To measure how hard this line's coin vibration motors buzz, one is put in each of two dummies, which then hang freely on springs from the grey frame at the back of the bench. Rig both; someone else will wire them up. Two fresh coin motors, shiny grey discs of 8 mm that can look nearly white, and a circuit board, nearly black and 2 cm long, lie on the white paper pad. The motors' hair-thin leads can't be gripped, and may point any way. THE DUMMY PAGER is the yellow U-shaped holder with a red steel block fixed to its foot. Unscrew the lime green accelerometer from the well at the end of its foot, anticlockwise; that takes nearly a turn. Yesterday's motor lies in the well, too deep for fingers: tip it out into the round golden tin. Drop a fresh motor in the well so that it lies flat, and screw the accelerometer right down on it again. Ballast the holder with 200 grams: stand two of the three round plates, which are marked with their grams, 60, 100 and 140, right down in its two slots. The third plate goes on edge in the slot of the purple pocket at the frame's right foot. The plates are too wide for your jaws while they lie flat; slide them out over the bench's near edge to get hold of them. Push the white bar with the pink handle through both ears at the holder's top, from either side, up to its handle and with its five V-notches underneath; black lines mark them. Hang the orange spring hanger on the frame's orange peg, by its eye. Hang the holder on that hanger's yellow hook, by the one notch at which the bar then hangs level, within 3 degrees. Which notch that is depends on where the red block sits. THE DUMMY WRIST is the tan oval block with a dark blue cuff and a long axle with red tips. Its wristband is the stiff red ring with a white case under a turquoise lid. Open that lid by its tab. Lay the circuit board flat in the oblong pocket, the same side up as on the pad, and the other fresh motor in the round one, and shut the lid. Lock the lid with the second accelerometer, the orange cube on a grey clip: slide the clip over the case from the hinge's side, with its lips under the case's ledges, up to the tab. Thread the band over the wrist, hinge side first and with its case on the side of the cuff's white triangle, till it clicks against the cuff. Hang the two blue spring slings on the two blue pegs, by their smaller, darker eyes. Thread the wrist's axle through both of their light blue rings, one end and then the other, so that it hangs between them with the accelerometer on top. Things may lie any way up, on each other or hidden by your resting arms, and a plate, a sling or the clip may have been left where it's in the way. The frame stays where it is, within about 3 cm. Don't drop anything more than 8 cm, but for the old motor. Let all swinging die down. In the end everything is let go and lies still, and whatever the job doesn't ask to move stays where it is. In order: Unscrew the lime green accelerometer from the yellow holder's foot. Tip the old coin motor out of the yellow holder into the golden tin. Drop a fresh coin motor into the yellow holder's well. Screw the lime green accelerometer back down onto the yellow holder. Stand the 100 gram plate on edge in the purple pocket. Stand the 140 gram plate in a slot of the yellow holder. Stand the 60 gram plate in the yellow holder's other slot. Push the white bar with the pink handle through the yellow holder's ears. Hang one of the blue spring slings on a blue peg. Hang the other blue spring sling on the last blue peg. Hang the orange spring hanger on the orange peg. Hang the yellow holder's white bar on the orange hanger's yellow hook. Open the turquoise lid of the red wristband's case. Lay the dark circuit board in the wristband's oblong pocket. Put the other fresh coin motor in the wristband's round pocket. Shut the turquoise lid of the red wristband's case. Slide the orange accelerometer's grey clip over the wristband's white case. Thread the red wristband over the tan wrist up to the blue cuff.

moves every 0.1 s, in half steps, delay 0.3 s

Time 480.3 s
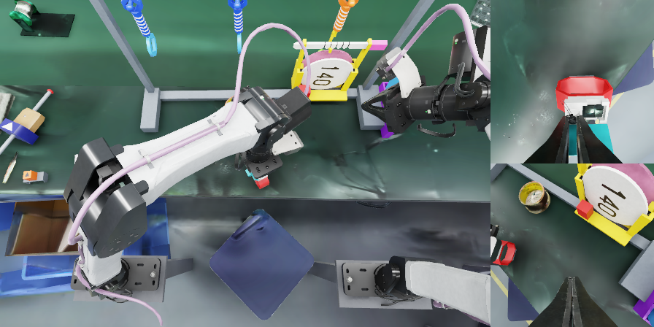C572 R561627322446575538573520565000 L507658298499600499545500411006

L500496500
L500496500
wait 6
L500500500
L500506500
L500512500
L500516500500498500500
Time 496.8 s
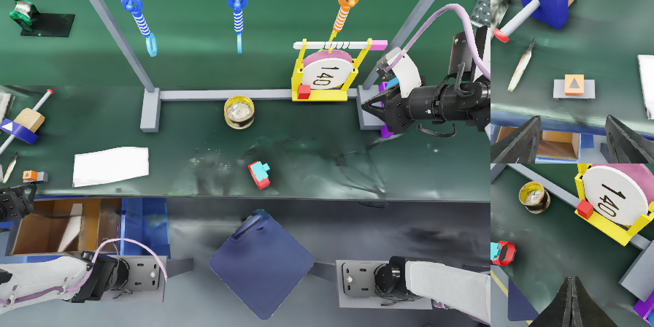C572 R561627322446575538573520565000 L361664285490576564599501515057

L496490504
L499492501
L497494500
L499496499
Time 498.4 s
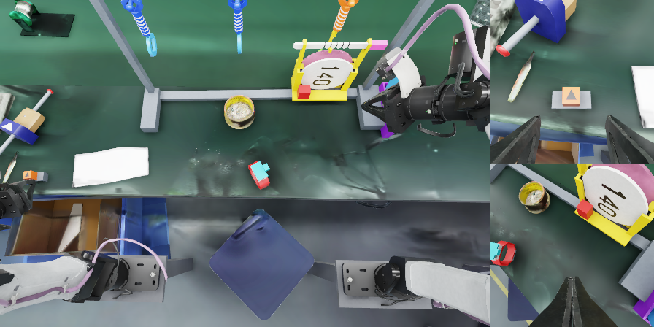C572 R561627322446575538573520565000 L362662288491573568599501513057

L485532519493498499500
L482524514496496502500
L481520512496496502500
L484518512496496504500
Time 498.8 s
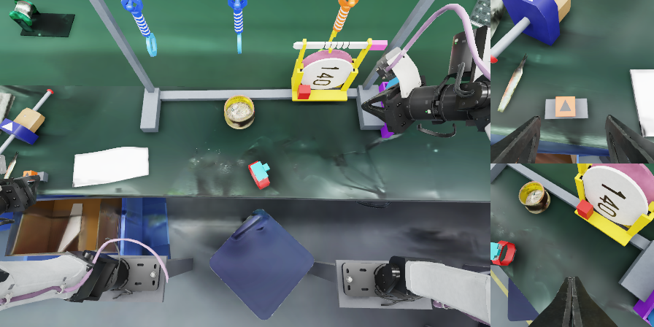C572 R561627322446575538573520565000 L363664291493574567599499511057

L486522512
L488522510
L490524508
L492524506496496499500
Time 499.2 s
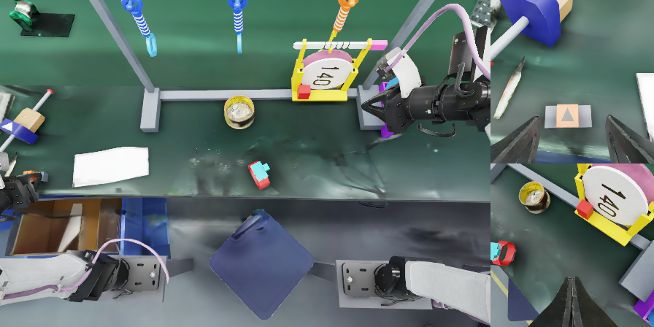C572 R561627322446575538573520565000 L362666293492574567599500511057

L493522505494498497500
L494520500494498497500
L496518499493498499500
L493514499
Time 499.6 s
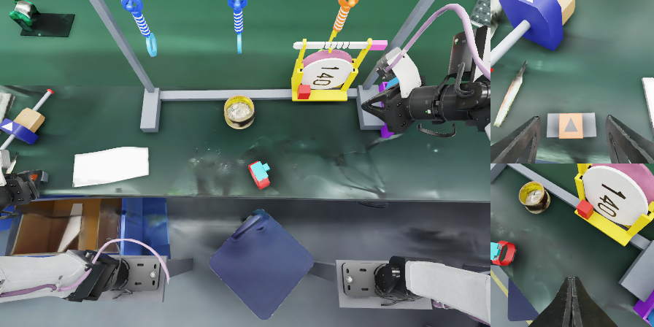C572 R561627322446575538573520565000 L361667295492573568599501512057

L493514499
L493512499
L494510500
L494504500
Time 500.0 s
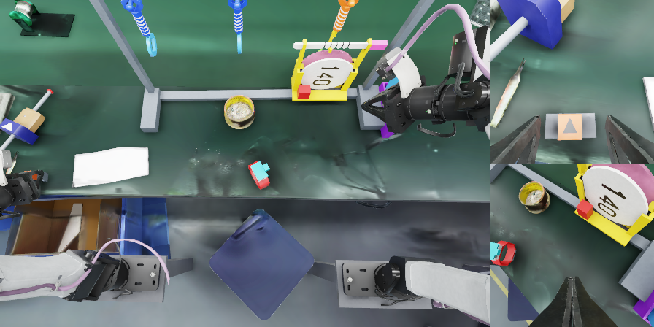C572 R561627322446575538573520565000 L361668295492574567599500512057

L494502500
hold
hold
hold
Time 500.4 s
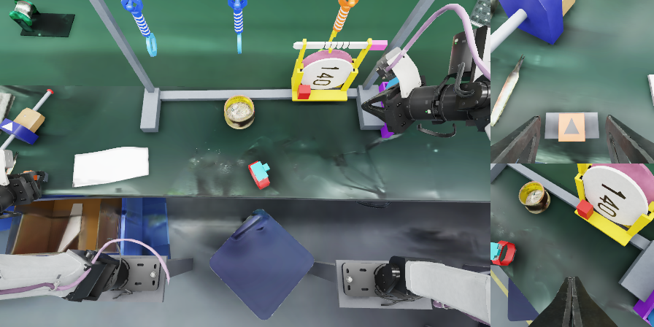C572 R561627322446575538573520565000 L361669295492575565599500512057

hold
L503500500503500500460
L501500499503500500460
L503500500501500499461
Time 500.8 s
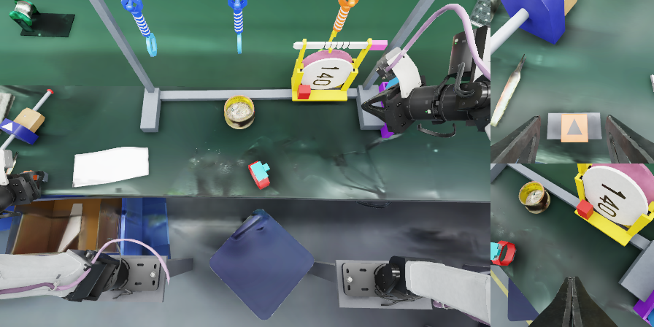C572 R561627322446575538573520565000 L360670295491576565599500513057

L504500498501500499480
L506502500501500499481
L504502498501500499481
L506502500
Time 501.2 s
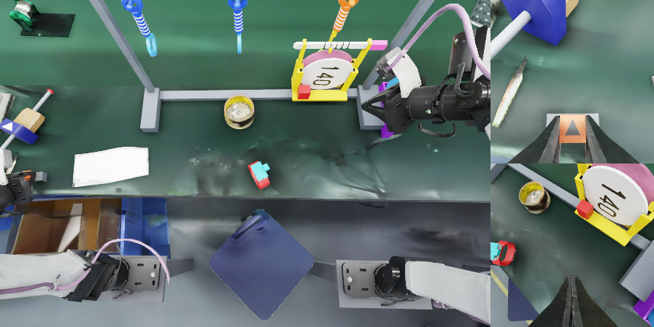C572 R561627322446575538573520565000 L360669295491575565599501513019

L506502500
L506500500
L506500500
L504500498
L504500498
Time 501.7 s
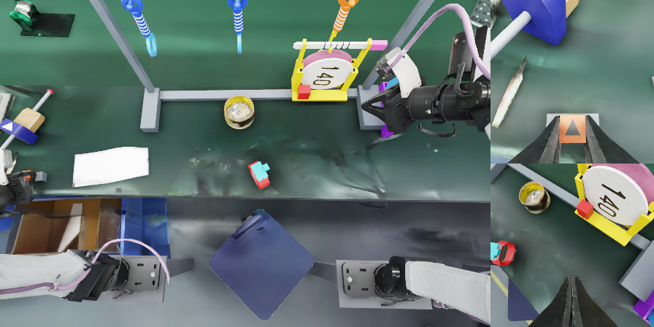C572 R561627322446575538573520565000 L360669295491575566599501513019

L504500498
L504500498
hold
R494504497503492503540 L503488500
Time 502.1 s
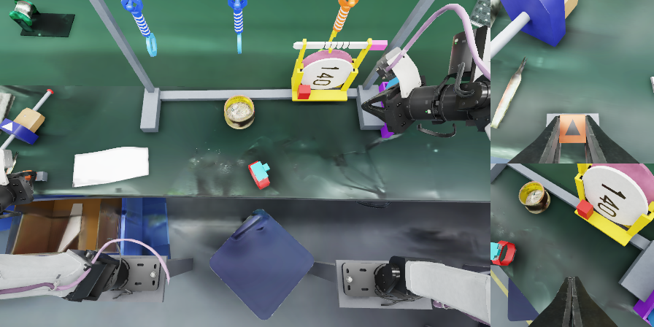C572 R561627322446575538573520565000 L360669295491575566599501513019

R490506496503484506540 L503476500499502501490
R468524484509460511540 L503450500
R449544475512438516540 L496428502
R420570460514422521537 L516418504502508507490
R400580452518414522517 L541420502500514506490
R386582444522412526500 L595440497497528503490
